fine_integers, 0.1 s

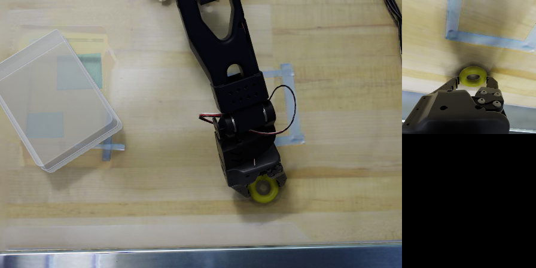R 292 110 14, 41 14 -90, -31 95 0, 37. Camera 351 46 702, -18 -2 -98, -2 100 -1
29199,11030,1381,-4256,26691,991,3704

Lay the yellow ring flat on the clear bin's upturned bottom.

29220,11038,1379,-4245,26695,988,2380
